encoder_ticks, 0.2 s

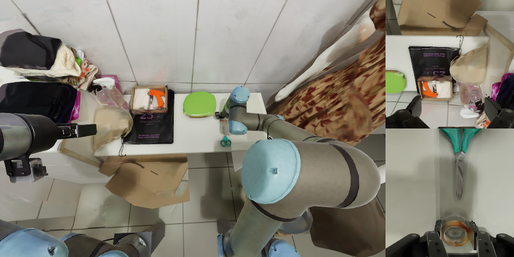R joints 83 -60 107 -148 -89 -6, 635 -207 20, 18 0 -98, 0 100 0, 41. L joints 73 -126 111 -105 -83 -15, 381 327 443, 50 -1 -87, 0 100 -2, 88. Camera 175 33 850, 44 -5 -90, -5 -100 3
2995,1364,3266,369,1032,1981,41,2874,615,3314,857,1107,1877,88

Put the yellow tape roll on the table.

2995,1364,3266,369,1032,1981,6,2874,615,3314,857,1107,1877,88
